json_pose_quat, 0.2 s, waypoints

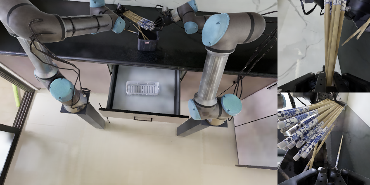R 554 -1 121, -7 79 -62, 100 5 -4, 4. L 601 171 212, 79 -54 -28, -27 10 -96, 8. Camera -304 28 1054, 36 1 -93, 9 -100 2
{"right": {"position": [0.554, -0.001, 0.121], "rotation": [0.331, -0.625, -0.646, -0.288], "gripper": 0.004}, "left": {"position": [0.601, 0.171, 0.212], "rotation": [0.260, -0.400, 0.693, -0.540], "gripper": 0.008}}

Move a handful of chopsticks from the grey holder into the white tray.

{"right": {"position": [0.553, -0.005, 0.122], "rotation": [0.332, -0.620, -0.645, -0.297], "gripper": 0.000}, "left": {"position": [0.598, 0.167, 0.219], "rotation": [0.266, -0.395, 0.685, -0.551], "gripper": 0.000}}
